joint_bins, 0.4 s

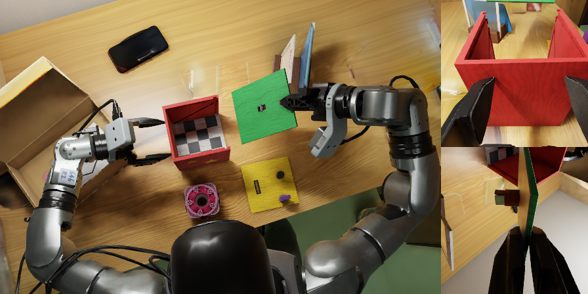R joints -57 -68 14 17 2 -73 72, 296 -139 222, 31 67 -68, -6 72 69, 4. L joints -54 67 -57 20 -63 -16 -69, 289 96 116, 5 -96 -28, -100 -6 1, 59. Camera 97 10 942, 19 -3 -98, -15 -99 0

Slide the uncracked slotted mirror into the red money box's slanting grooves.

130 132 127 123 123 132 126 0 128 128 128 128 128 128 128 187
